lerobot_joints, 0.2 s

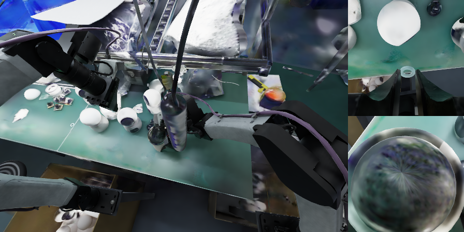R joints 47 128 75 13 -57 -32, 241 115 163, -33 88 -35, 94 34 -4, 82. L joints -14 90 89 -72 0 0, 293 267 330, 29 -7 -95, -24 -97 0, 19. Camera 60 -24 695, 49 16 -86, 13 -99 -11
{"right_j1.pos": 47.5, "right_j2.pos": 128.0, "right_j3.pos": 75.3, "right_j4.pos": 12.9, "right_j5.pos": -56.8, "right_j6.pos": -32.2, "right_grip.pos": 94, "left_j1.pos": -14.3, "left_j2.pos": 89.9, "left_j3.pos": 88.9, "left_j4.pos": -72.0, "left_j5.pos": 0.0, "left_j6.pos": -0.4, "left_grip.pos": 22}

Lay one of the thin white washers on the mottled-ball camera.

{"right_j1.pos": 47.7, "right_j2.pos": 128.5, "right_j3.pos": 75.3, "right_j4.pos": 14.7, "right_j5.pos": -56.1, "right_j6.pos": -31.6, "right_grip.pos": 46, "left_j1.pos": -14.3, "left_j2.pos": 89.9, "left_j3.pos": 88.9, "left_j4.pos": -72.0, "left_j5.pos": 0.0, "left_j6.pos": -0.4, "left_grip.pos": 8}
